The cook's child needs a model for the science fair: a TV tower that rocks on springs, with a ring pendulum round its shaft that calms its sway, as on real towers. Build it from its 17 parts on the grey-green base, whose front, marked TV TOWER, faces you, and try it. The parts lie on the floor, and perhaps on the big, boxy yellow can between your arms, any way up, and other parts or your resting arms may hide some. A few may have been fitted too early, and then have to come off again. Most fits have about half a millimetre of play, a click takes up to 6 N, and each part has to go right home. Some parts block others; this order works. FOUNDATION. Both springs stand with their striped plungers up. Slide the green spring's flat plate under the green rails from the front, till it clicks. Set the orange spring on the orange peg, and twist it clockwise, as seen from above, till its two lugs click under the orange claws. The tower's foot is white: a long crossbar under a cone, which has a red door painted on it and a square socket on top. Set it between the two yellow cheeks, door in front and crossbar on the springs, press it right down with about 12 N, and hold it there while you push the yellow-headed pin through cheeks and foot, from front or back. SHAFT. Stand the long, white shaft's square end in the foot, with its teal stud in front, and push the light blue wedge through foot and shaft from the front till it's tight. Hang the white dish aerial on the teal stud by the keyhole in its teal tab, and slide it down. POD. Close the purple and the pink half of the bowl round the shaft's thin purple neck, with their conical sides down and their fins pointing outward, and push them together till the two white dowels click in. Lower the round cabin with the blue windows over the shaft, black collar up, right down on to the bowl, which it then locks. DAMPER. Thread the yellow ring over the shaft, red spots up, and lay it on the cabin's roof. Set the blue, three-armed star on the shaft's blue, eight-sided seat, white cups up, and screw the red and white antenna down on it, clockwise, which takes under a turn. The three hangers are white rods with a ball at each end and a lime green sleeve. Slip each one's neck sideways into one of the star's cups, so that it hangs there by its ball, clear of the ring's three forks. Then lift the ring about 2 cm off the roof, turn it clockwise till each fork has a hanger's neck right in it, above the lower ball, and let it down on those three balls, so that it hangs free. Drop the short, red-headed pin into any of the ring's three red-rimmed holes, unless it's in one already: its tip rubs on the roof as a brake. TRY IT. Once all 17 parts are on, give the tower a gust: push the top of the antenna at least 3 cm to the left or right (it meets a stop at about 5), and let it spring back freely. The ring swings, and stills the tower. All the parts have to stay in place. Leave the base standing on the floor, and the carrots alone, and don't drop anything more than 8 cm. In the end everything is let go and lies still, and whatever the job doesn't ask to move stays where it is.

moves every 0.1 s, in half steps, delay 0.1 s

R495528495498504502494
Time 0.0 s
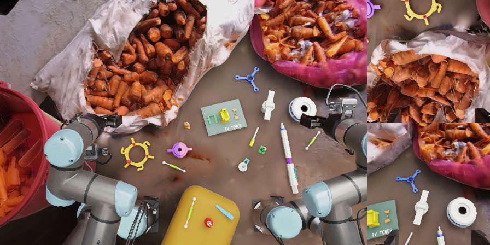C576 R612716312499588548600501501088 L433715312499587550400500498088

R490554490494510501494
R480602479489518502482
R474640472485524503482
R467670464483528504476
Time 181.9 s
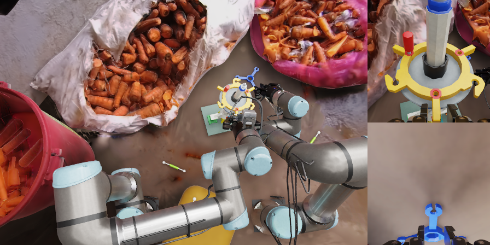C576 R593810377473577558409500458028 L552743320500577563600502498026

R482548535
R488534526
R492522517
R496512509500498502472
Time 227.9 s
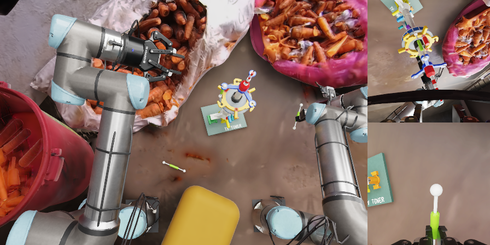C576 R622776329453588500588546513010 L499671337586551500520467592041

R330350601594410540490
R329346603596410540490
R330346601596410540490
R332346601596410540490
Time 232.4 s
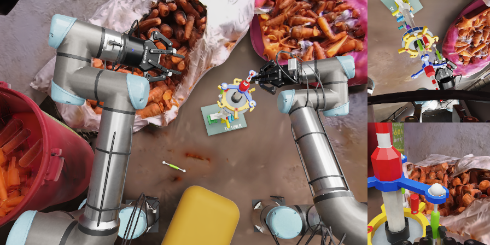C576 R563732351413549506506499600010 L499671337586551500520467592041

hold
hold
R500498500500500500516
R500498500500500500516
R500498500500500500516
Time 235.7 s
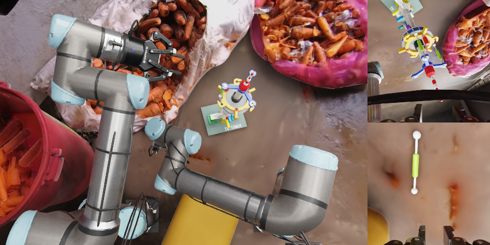C576 R501795281544586474532512594026 L499671337586551500520467592041

R376590470511510451500
R415562479510506465500
R448540486507504479500
R473522492505502489500
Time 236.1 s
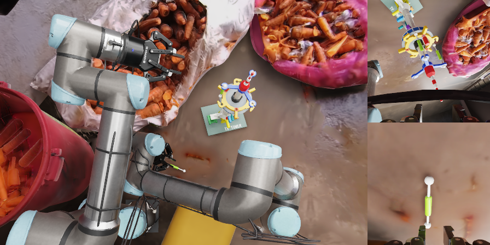C576 R487805278558578476537502593026 L499671337586551500520467592041

R487512495503502495500
R494506499
R498504500
hold
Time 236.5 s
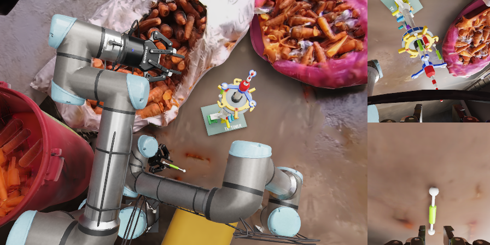C576 R485806277560577476537500593026 L499671337586551500520467592041

hold
hold
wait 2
R513516495
R527532490
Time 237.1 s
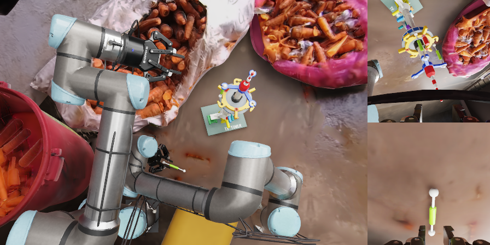C576 R485806277560577476538499593026 L499671337586551500520467592041

R536544486
R541550483
R539546482
R535542483
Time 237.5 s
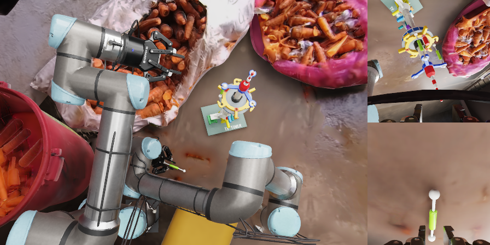C576 R489812275560577476537499593026 L499671337586551500520467592041

R525530487
R516518491
R507508495500500500474
R502502498500500500474
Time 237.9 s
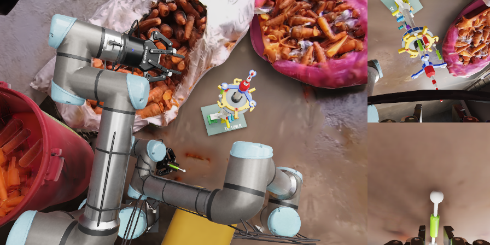C576 R493816274560577476537499593026 L499671337586551500520467592041

R500500498500500502474
hold
R500498500500500502485
R500498500500500500490
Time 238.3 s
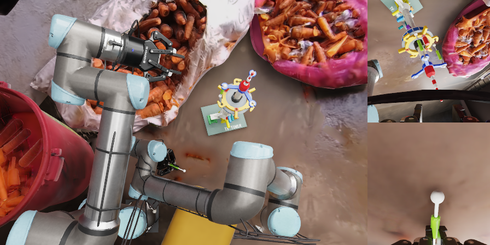C576 R493816274560577476537500593010 L499671337586551500520467592041

R500498500500500500490
R500498500500500500490
hold
R500468502
R502436502
R524406514512508509490
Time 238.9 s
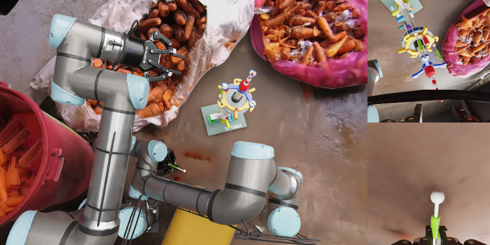C576 R493814274559577476537500593010 L499671337586551500520467592041

R546386525522514519490
R581370543540526534490
R610362558553534545490
R630354568564540553490
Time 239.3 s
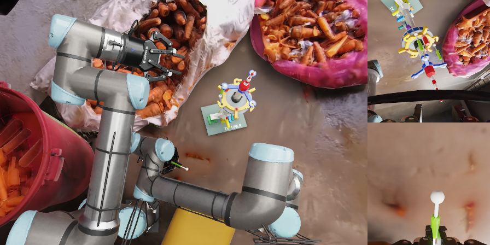C576 R499800277551584481544494590010 L499671337586551500520467592041

R643350575569544559490
R651348577572548561490
R654348580574548564490
R656348580574550564490
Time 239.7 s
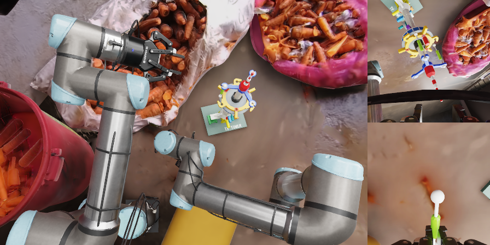C576 R516781286527596501562482576010 L499671337586551500520467592041

R656346580573550566490
R658346581573550566490
R658344583573548566490
R658342583574548564490
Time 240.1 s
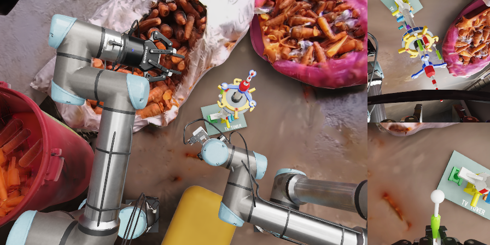C576 R534762296503596528581481556010 L499671337586551500520467592041

R658342583576548564490
R656342582574548564490
R654342582574548564490
R617372582558540552490
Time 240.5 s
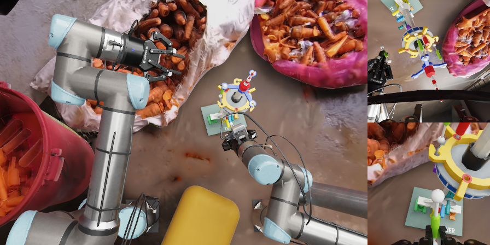C576 R553743306488581558594490534010 L499671337586551500520467592041

R580402584544530541490
R547438564529520525490
R525464545517512514490
R513482525509506506490
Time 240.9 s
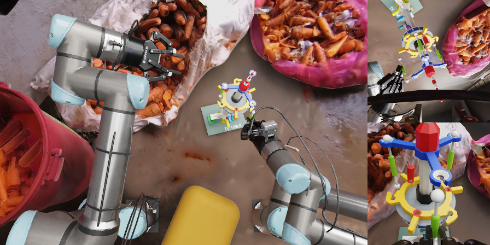C576 R562731315483567572598501522010 L499671337586551500520467592041

R505494513
R503498507
hold
hold
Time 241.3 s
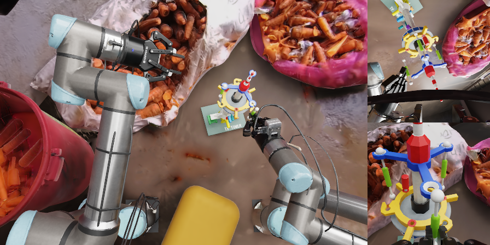C576 R563730316483565574598502520010 L499671337586551500520467592041

hold
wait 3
R497502503
R496502507500500502490
R493500511
